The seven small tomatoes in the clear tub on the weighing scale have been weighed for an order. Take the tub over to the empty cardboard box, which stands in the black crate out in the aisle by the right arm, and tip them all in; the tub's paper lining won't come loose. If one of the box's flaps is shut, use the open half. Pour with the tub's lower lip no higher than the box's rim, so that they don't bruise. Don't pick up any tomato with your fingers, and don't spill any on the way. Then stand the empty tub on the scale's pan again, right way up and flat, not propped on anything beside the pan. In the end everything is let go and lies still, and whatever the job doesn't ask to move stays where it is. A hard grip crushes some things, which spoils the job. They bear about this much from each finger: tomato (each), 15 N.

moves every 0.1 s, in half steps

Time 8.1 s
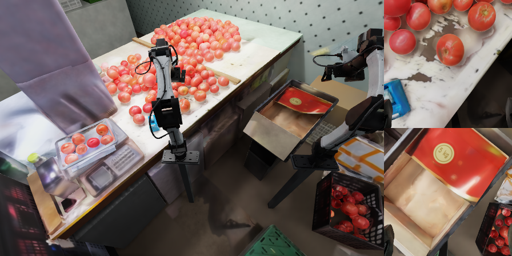C551 R658638429505588547599501488098 L464639445506588547599499489098

L477500504500494502460
L454500508499488504460
L419500509497480507460
L392498512496476511469
L365498501495472515478
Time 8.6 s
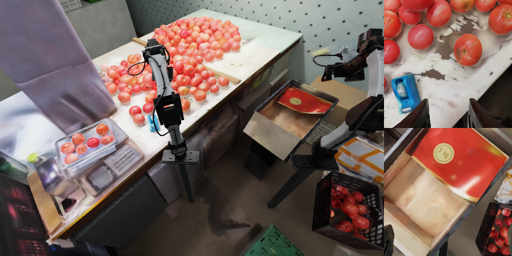C551 R658638429505588547599501488098 L451639447499589545600500502032

L349500492493470517494
L340502474491470517500
L340502464489470516500
L345504446487472514500
L350504433485472513500
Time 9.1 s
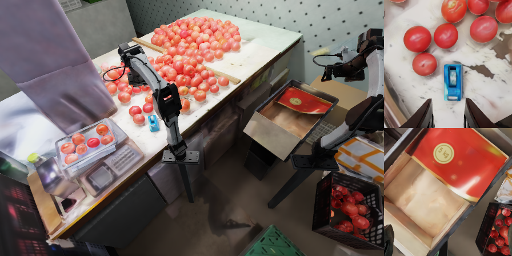C551 R658638429505588547599501488098 L421641441482591538596509526028

L357506418486474512500
L363508409484474509500
L373510397482474507500
L380510390482476507500
L396512383483478505500
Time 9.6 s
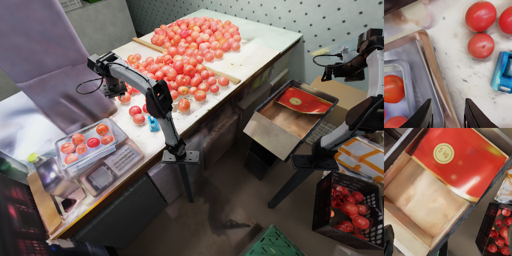C551 R658638429505588547599501488098 L390643420469592523586517548028

L405512378483478503500
L425510390486482501500
L439510403487484502500
L461510427490490500500
L472506444492494500500
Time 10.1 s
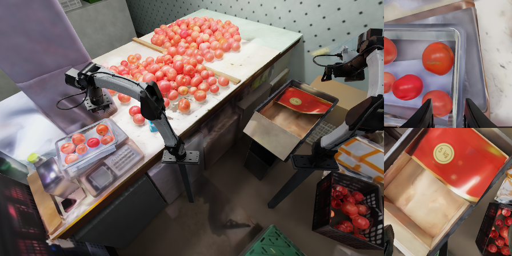C551 R658638429505588547599501488098 L377645400466593512578521559028

L482502468
L489500484
L495500495
L496502497
L497502495
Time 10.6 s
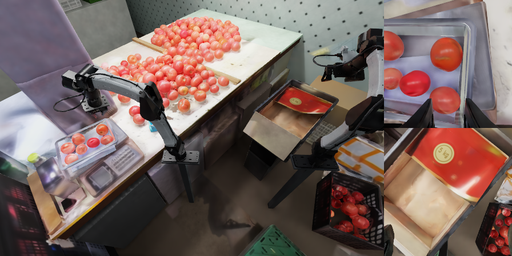C551 R658638429505588547599501488098 L375645397465593510577522559028

L497502495
L497502495
L496502497
hold
hold
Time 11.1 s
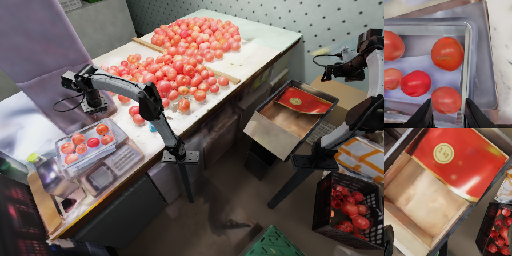C551 R658638429505588547599501488098 L374645397466593510578523559028

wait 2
L504514499499500494500
L507530497498500487500
L509556498496502479500
L513578496493502470500
L517594497492502466500
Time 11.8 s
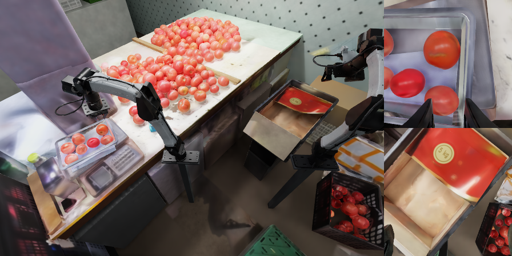C551 R658638429505588547599501488098 L375652396474596507580517558028

L519596497493502464500
L517588497492502468500
L514578499493502472500
L514570499495500475500
L514564499494500477500
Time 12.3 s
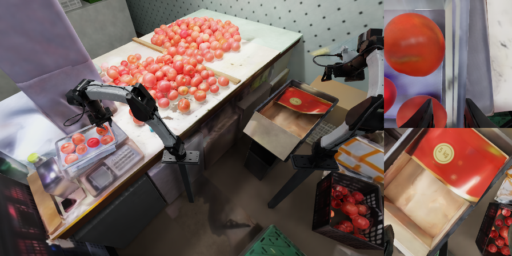C551 R658638429505588547599501488098 L377667395492600503582505557028

L512560500496500479500
L512558500496500479500
L512552500495500481500
L510546502497500483500
L510532502498500487500
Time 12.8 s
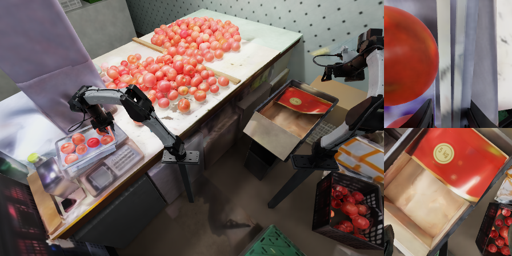C551 R658638429505588547599501488098 L377675395502600501582498557028

L510522502498500491500
L512514502499500494500
L512512502499500494500
L512512502499500494500
L512512502499500494500
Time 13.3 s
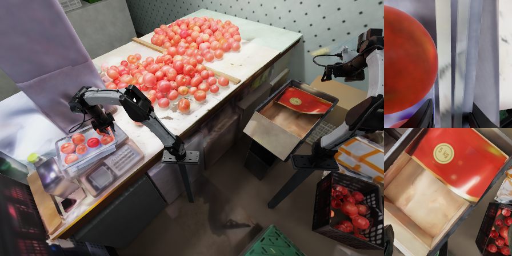C551 R658638429505588547599501488098 L378676395504600500582497557028

L510510502
L506508501
L504504501
L502504502
hold
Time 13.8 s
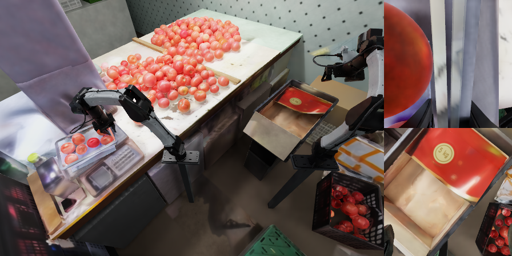C551 R658638429505588547599501488098 L379677395505600500582496557028

hold
hold
hold
hold
L500498500500500500472
L500498500500500500472
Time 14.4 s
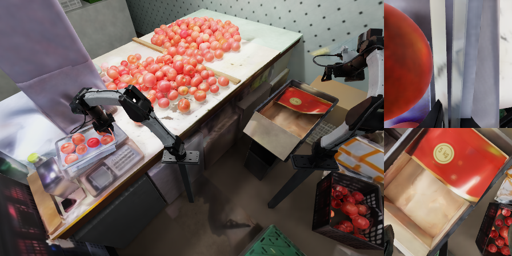C551 R658638429505588547599501488098 L379678395506600500582495557007

L500498500500500500489
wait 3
L498488500501498504498
L500478500500498508498
L500460500504500513498
L502444498503500517498
L504432499504498521498
L504420499505500525498
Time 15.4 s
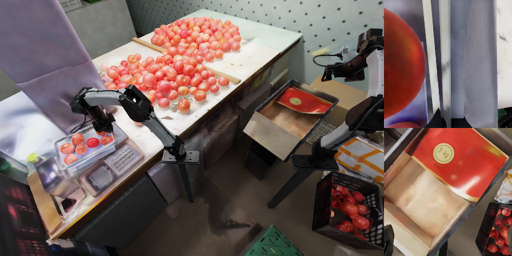C551 R658638429505588547599501488098 L379677395506600500582495557003

L504424499506498523498
L502428498504498523498
L496434499504500523498
L492436499503500525498
L493436497503500525498
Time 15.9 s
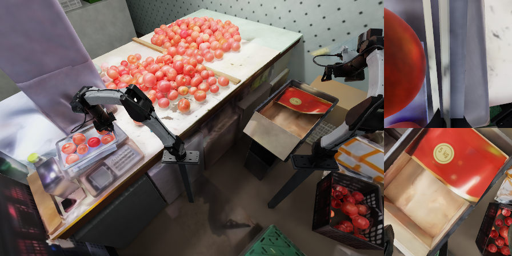C551 R658638429505588547599501488098 L381676395507600501582494557003

L492436499503500525498
L490440498503500525498
L485448495501500525498
L481460494498500522498
L481478494497502516498
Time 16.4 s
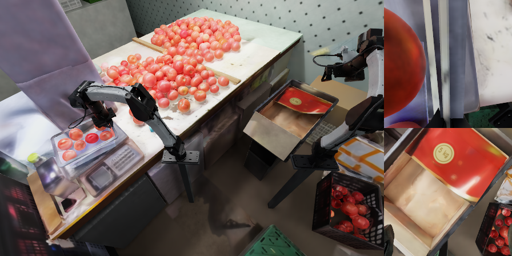C551 R658638429505588547599501488098 L382668396500600505582497557003

L483496495497502507498
L485508493
L486510497
L488510498
L490510498
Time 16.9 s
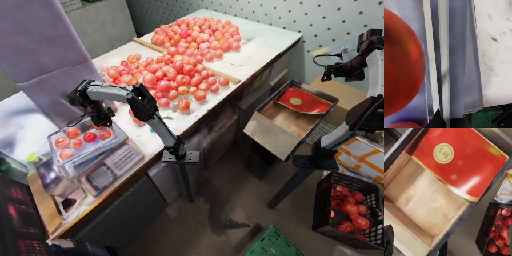C551 R658638429505588547599501488098 L381667395496600504582501558003

L492510499
L496510499
L498510500
L500510500
L500510500
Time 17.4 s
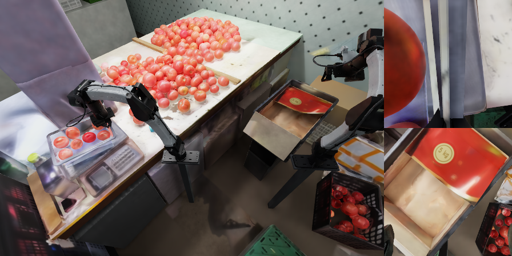C551 R658638429505588547599501488098 L380667395496600503582502557003

L500508500
L500504500
hold
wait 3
L513498527
L526498554
